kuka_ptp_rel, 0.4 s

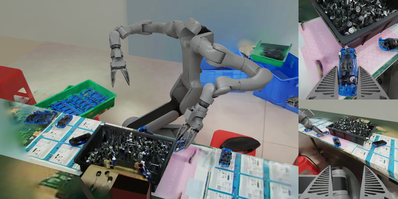R joints -52 -74 -29 -122 49 -38 55, 450 -64 168, 11 77 -62, 99 -14 0, 93. L joints 154 23 -62 -156 -96 59 39, 249 439 34, 55 17 -82, 30 -95 1, 59. Camera 837 1549 1178, -28 -78 -56, -94 34 0

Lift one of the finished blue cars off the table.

R: PTP_REL {A1 -0.07, A2 0.01, A3 -0.01, A4 0.10, A5 -0.07, A6 0.15, A7 0.06}
R: GRIP(94.1)
L: PTP_REL {A1 -0.10, A2 0.04, A3 0.09, A4 0.03, A5 -0.20, A6 0.01, A7 0.13}
L: GRIP(51.1)
